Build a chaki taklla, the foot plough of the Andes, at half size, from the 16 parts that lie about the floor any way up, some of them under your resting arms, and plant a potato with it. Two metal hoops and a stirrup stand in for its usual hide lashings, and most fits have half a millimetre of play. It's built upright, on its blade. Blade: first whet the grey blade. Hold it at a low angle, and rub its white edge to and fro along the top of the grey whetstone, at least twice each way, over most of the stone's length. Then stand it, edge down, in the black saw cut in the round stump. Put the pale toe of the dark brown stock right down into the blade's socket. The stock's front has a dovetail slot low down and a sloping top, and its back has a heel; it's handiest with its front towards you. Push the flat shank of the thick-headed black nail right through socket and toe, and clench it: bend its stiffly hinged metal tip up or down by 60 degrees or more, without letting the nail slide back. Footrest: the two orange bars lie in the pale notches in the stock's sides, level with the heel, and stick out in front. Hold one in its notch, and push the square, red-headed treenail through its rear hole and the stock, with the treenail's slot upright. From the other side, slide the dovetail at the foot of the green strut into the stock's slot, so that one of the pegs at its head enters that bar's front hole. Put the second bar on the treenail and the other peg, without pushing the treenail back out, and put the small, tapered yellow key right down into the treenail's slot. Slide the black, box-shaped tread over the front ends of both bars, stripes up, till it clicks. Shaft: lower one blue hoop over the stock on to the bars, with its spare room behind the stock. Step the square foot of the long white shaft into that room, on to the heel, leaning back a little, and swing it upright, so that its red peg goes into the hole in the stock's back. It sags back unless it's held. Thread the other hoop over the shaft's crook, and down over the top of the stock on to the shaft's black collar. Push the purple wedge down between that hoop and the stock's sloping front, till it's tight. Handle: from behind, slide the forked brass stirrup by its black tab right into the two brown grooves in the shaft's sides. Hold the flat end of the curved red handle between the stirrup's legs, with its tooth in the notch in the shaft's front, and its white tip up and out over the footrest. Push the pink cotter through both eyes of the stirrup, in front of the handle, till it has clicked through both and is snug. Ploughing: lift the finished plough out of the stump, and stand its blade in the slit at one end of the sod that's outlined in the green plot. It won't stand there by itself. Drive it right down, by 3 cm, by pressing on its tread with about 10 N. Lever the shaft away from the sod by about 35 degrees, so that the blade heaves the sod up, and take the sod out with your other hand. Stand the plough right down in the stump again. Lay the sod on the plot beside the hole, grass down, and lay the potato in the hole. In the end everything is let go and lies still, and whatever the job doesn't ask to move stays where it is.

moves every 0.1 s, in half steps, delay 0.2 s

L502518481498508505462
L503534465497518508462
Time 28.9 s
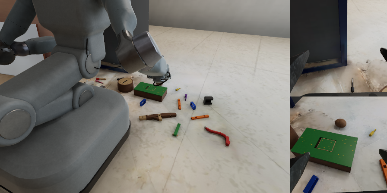C534 R526635502511558580599498488102e494544367 L415598583552529580583504445102e327571446

L500548453496522511472
L497556451495522513490
L499548456496520511500
L499546456496520511500
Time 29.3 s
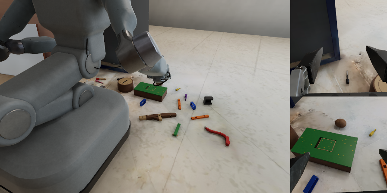C534 R526635502511558580599498488102e494544367 L417606575561535571574507433064e320566447

L499552452495524513500
L499548456496522511500
L499548456496520511500
L500554449495522513500
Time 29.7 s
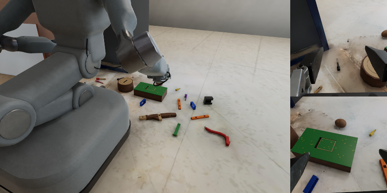C534 R526635502511558580599498488102e494544367 L418614567568540561563510423064e314561450

L502548453496522511500
L502546453496522511500
L502552448495524513500
L502548453494520512500
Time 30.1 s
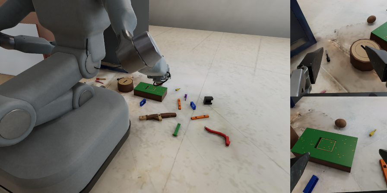C534 R526635502511558580599498488102e494544367 L418623558573547549549513414064e308558454

L503546454496520511500
L503550450496524511500
L501546455495522509500
L502546457496522511500
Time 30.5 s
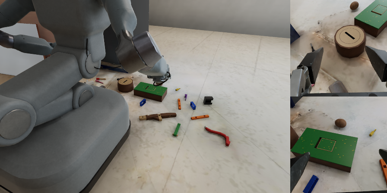C534 R526635502511558580599498488102e494544367 L419633548576555536534514407064e305556460

L503548450497524512500
L503544454496520511500
L503546454496522511500
L503550450494524512500
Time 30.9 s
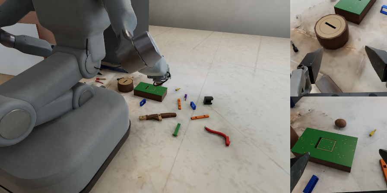C534 R526635502511558580599498488102e494544367 L420642538576561522517513402064e303556466

L502546457496520511500
L502546457496522511500
L501550451494524512500
L500546458496520511500
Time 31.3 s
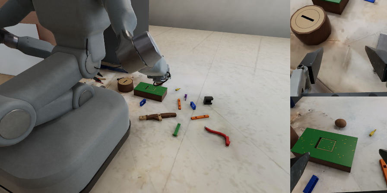C534 R526635502511558580599498488102e494544367 L421651529574567508500511401064e303558472

L501546455496522511500
L501550451496524511500
L502544457496520511500
L502538462495516509500
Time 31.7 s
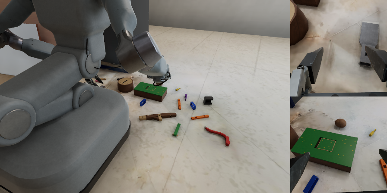C534 R526635502511558580599498488102e494544367 L422660519568573494483508402064e305561477

L503532470497516508500
L501528475499514507500
L503522479500510504500
L502518481497506504500
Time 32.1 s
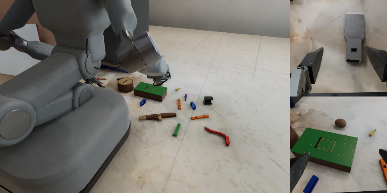C534 R526635502511558580599498488102e494544367 L423668512562577484470504405064e307565481

L499516485497506504500
L499514489499506503500
L501512488499506503500
L501510488
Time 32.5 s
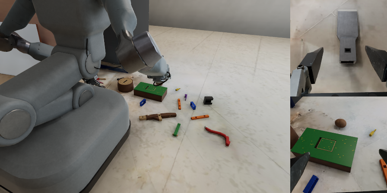C534 R526635502511558580599498488102e494544367 L423671508559578480465502406064e309567483

L502510490499504503500
L500510491
L503504496
hold
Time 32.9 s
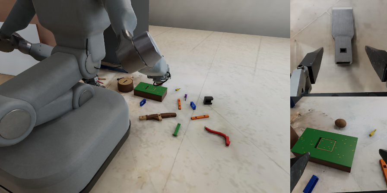C534 R526635502511558580599498488102e494544367 L423673506557579477462501408064e310569483

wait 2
L508528498501502502492
L514554496502504504492
L521562492501502502495
L523560492
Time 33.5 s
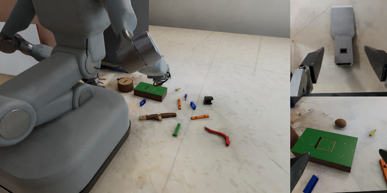C534 R526635502511558580599498488102e494544367 L424677506556580477461501408060e312571484

L513538494
L507522497
L511518499
L509512496500502500460
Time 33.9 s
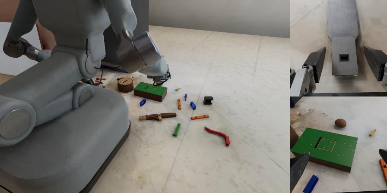C534 R526635502511558580599498488102e494544367 L428686504555580477460501408057e319576483

L502504499500502500460
L499500503500500500460
L500500500500500500469
L500500500500500500469
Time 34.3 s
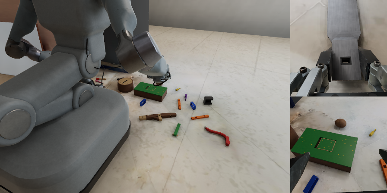C534 R526635502511558580599498488102e494544367 L429688504555580477460501408033e320577483

L500500500500500500469
L500478500
L500456500
L503446501
L503448501
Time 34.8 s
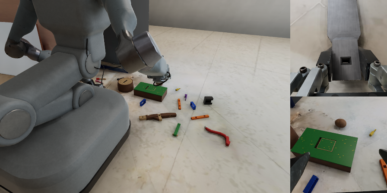C534 R526635502511558580599498488102e494544367 L429685504555581477460501408033e319576483

L502470499
L503488501
hold
hold
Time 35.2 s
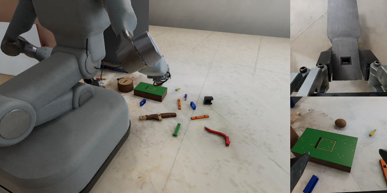C534 R526635502511558580599498488102e494544367 L429679504555580477460501408033e316573483

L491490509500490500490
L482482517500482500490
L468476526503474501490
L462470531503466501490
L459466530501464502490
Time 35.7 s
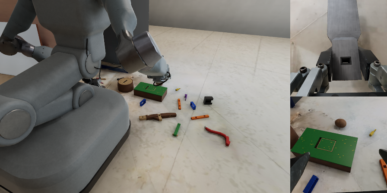C534 R526635502511558580599498488102e494544367 L426676506557580482468501405033e313571480

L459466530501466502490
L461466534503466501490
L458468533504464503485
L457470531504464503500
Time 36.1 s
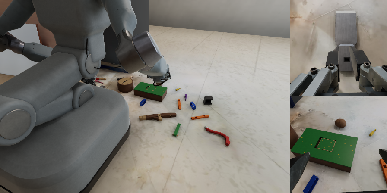C534 R526635502511558580599498488102e494544367 L418670513558581498494502400008e307564472

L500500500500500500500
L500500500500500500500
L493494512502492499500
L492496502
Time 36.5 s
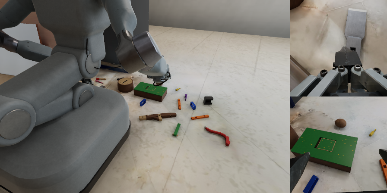C534 R526635502511558580599498488102e494544367 L413667517557582507507503400000e305559465

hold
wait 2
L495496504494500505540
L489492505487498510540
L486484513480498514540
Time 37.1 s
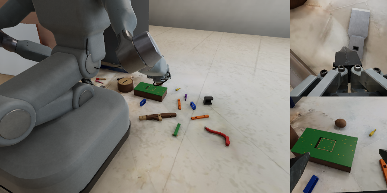C534 R526635502511558580599498488102e494544367 L412666517556582507510502401004e305559465

L482482513475500516536
L482478522477500517523
L481480520475500518512
L478480515475502512500
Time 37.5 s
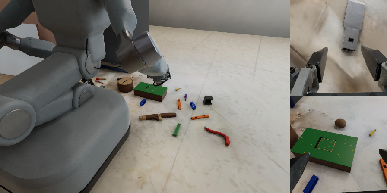C534 R526635502511558580599498488102e494544367 L408664518547588494512487402056e305561472

L488488512487500510500
L482490509485500516500e653616366
L485482492496508511500e643602340
L481474483504508503500e601556353
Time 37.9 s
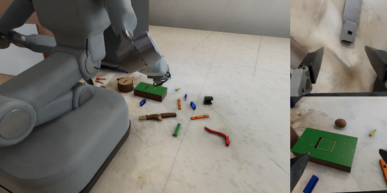C534 R526635502511558580599498488102e494544367 L405661520540590481511475404063e307564479

L481488474514512493500e546502387
L502504477521512483500
L519528475519512480500
L529542473517512479500
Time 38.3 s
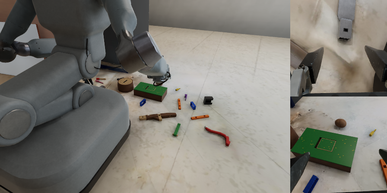C534 R526635502511558580599498488102e494544367 L405659517542590486499485401063e322572455

L516534477507506488500
L512530479503504492500
L519532489506504488500
L518534483504504489500
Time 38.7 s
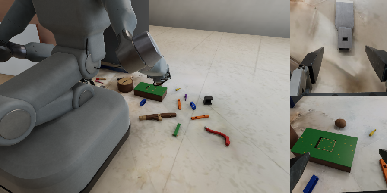C534 R526635502511558580599498488102e494544367 L409664515551586491493494400063e323569449

L511528486503504492500
L510520489502502495500
L510518493503502496500
L510514493
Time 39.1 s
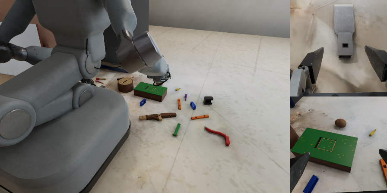C534 R526635502511558580599498488102e494544367 L412669513556582493490498401063e324570448

L508514494501502497500
L509512496502502495500e494500510
L508514494e494500510
L504514494501502497500
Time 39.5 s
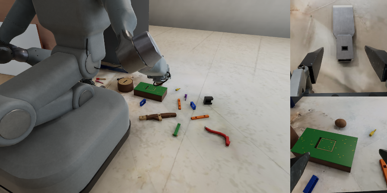C534 R526635502511558580599498488102e494544367 L415672512559581494489500401063e325571448

L503506496
hold
hold
hold
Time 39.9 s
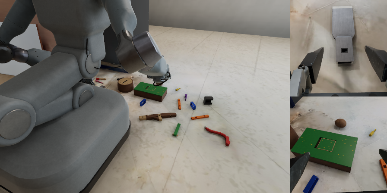C534 R526635502511558580599498488102e494544367 L415674512560580494488501401063e324571449

L505520497500500500493
L512538497500500500493
L516552492500502500495
L519556493
L519548493
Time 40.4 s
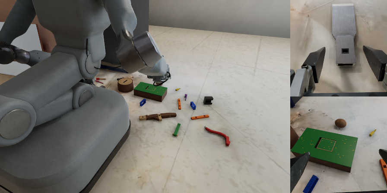C534 R526635502511558580599498488102e494544367 L417678512560579494488502401057e326573450

L521538492e508516523
L515526495e499510522
L509518496
L504510498498500501460
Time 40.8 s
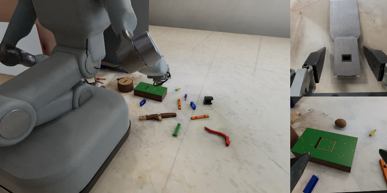C534 R526635502511558580599498488102e494544367 L421687511561579494488502401057e330576453

L502504499500500500460
L501502497500500500460
L501502497500500500468
L501502497500500500469
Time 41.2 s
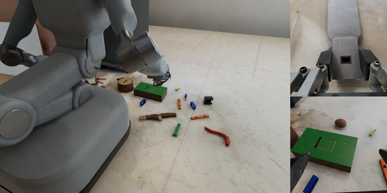C534 R526635502511558580599498488102e494544367 L422688511560579494487502401033e330577455

L501502497498500501468
L501480497
L501458497
L502446499
L501450502
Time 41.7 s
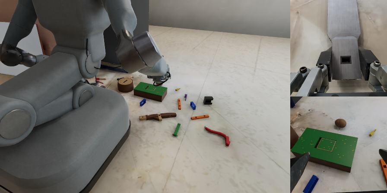C534 R526635502511558580599498488102e494544367 L422686510560580493487501401033e329577454

L500470500e482488500
L501490502e486494504
hold
hold
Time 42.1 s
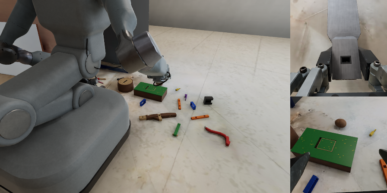C534 R526635502511558580599498488102e494544367 L422679511560580493487501401033e326574453

hold
hold
L487474506496496495490
L475450512491492491490
L457426522490490487490
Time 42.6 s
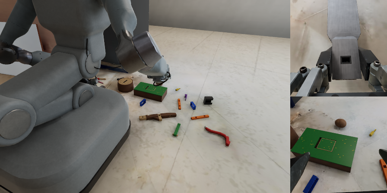C534 R526635502511558580599498488102e494544367 L422677510562578492489499401033e324572453

L455410526486490484490
L447406529486488484490
L448406531488488484490
L447406527486488484490
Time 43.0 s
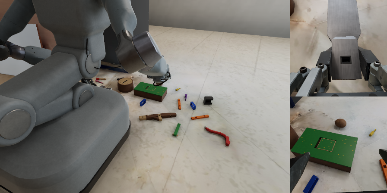C534 R526635502511558580599498488102e494544367 L414662514570571490495491401033e318567452

L447404527486488484490
L447406527486488484490e463456497
L447408527484488485490e463454502
L444410526485488487490
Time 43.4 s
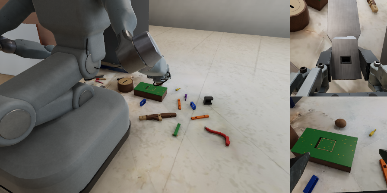C534 R526635502511558580599498488102e494544367 L404640520581558490503478403033e311559450

L446408526485488487490
L449410533486486489490e466448503
L451412541489484492490e461442507
L454422553492480502490
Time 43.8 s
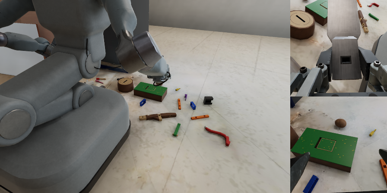C534 R526635502511558580599498488102e494544367 L395623525587549491509467406033e306552449

L460428565495476509490
L474444572502476514490
L483462568504476518490e490478498
L492472548502482514490e488480503
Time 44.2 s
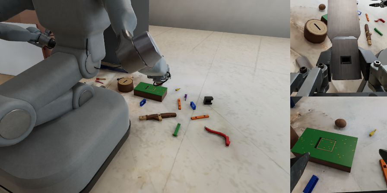C534 R526635502511558580599498488102e494544367 L385607539585552504527463411033e301543449

L496496537502484519490
L500514542502478523490
L510536522502482523490
L521554501501486522490e496492500
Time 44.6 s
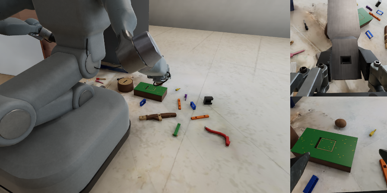C534 R526635502511558580599498488102e494544367 L383605548577562516544468416033e301541449

L520554491499490516490e489486505
L519556480498494514490
L517564481498492514490
L524564480498490514490e498508510
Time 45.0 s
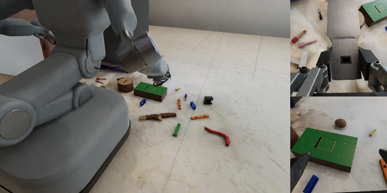C534 R526635502511558580599498488102e494544367 L385616550564572525557476421033e301542449

L518536487499494507490e487492519
L518538483497498508490
L515558484498494514490
L522566481498492514490
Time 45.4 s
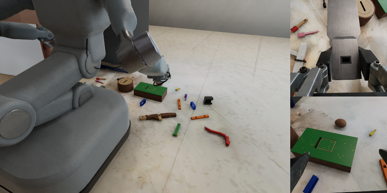C534 R526635502511558580599498488102e494544367 L387627548556578528564481425033e301543450

L516540488499494507490e494506520
L516540488499494507490e489506529
L513558485500494513490
L520570477496492515490
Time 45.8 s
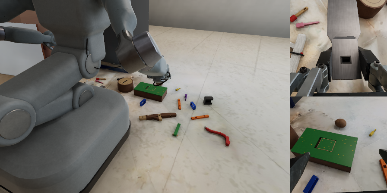C534 R526635502511558580599498488102e494544367 L390637545547583530569487429033e302548452

L515542489497494508490
L517540490499494507490e503522525
L513558490500492513490e509532529
L521568479498494514490
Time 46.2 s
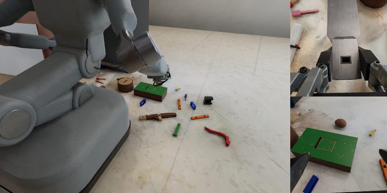C534 R526635502511558580599498488102e494544367 L392649543536587532575493434033e306555455

L514542487498496510490
L510536493498496505490e500516533
L505542497501496506490e502518532
L507544492500498504490
